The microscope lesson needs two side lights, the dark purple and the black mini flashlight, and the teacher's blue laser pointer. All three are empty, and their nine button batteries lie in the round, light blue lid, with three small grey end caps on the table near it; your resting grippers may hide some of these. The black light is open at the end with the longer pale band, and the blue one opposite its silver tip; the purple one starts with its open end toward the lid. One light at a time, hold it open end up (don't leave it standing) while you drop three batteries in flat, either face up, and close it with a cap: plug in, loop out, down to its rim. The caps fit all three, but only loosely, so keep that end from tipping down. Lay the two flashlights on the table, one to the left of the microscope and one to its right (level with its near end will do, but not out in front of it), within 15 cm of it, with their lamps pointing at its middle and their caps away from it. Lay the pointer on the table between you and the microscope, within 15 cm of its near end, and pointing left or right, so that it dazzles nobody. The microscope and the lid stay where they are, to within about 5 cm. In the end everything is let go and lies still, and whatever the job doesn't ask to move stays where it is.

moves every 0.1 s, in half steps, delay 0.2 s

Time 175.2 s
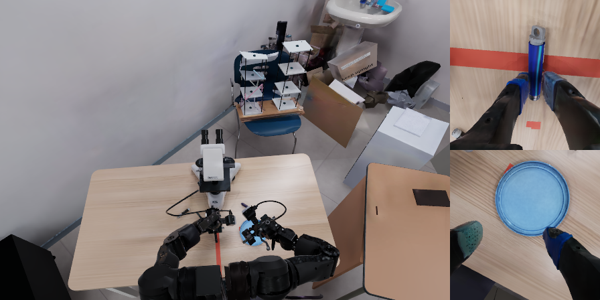C556 R524793342480594527579500561059e576725297 L482821353498600507513507401012e452745312

L503496508
L501496508
L499496508
L499490506
L500484504
L502464504
L500448504
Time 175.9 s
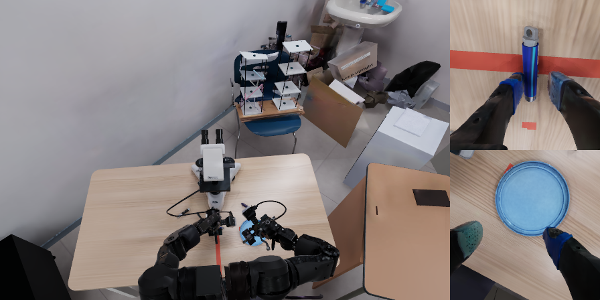C556 R524793342480594527579500561059e576725297 L482821351497600505512506401022e452745311

L503462508
L505484508
L501496506
L498496504
L498496504
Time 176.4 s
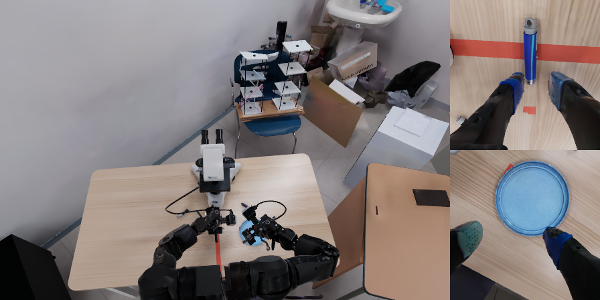C556 R524793342480594527579500561059e576725297 L482815351498600506512506401022e448745311

L498498504
hold
hold
L519502506502490486477
L540508512503478474477
L548512513503474468489
